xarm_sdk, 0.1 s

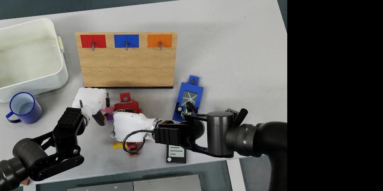R 385 17 51, 0 1 -100, -7 100 1, 69, tips -69 106 178, -73 191 189, -67 123 143, -86 121 132, -107 126 124. L 449 77 53, -7 -49 -87, 99 -13 -1, 17, tips 31 117 190, 33 171 200, 40 128 150, 61 130 141, 81 136 135. Camera 92 -1 1117, 35 -3 -94, -8 -100 0
right.set_servo_cartesian([384.8, 16.9, 50.9, 179.6, 0.0, -176.2])
right.set_gripper_position(657)
right.move_thumb(-68.8, 106.0, 178.0)
right.move_index(-72.5, 190.9, 189.2)
right.move_middle(-66.6, 123.1, 143.3)
right.move_ring(-86.4, 121.3, 132.4)
right.move_little(-107.1, 125.8, 123.9)
left.set_servo_cartesian([449.4, 77.0, 52.9, -179.6, 29.3, 82.7])
left.set_gripper_position(153)
left.move_thumb(30.8, 116.9, 190.3)
left.move_index(33.4, 171.2, 199.5)
left.move_middle(39.8, 128.2, 149.8)
left.move_ring(60.6, 130.3, 141.0)
left.move_little(81.5, 135.6, 134.7)

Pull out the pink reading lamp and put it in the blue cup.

right.set_servo_cartesian([387.0, 12.9, 48.9, 180.3, 0.0, -176.7])
right.set_gripper_position(497)
right.move_thumb(-68.8, 105.9, 178.1)
right.move_index(-72.6, 190.7, 189.3)
left.set_servo_cartesian([450.0, 88.4, 50.8, -179.4, 28.7, 83.5])
left.set_gripper_position(0)
